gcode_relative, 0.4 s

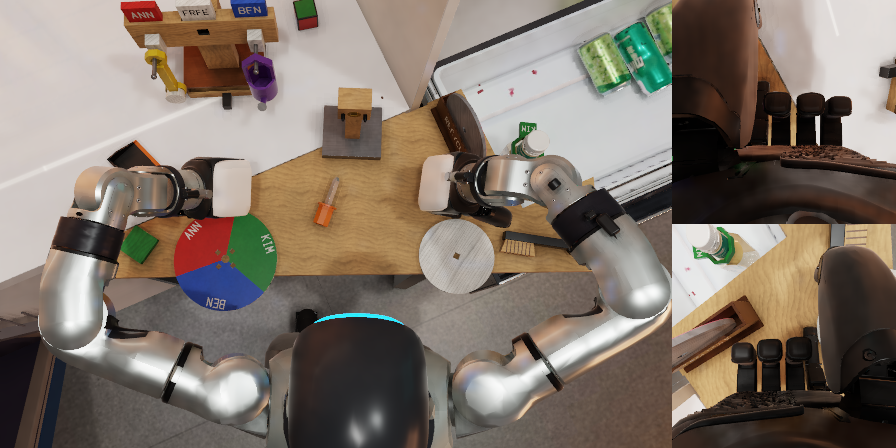R 246 -190 32, -45 -36 -82, 28 82 -51, 53, tips -66 65 189, -70 136 195, -56 85 122, -74 95 116, -93 101 109. L 270 237 27, 1 37 -93, -7 93 37, 53, tips -25 -59 199, -26 -132 205, -29 -83 134, -49 -87 131, -70 -93 128. Camera 81 27 878, 18 0 -98, -1 -100 0

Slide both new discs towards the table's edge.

T1 G91 G1 X0.1 Y0.0 Z0.1 A0.1 B-0.1 C-0.1 S58.4
T2 G91 G1 X0.0 Y0.0 Z0.0 A0.0 B0.0 C0.0 S59.8
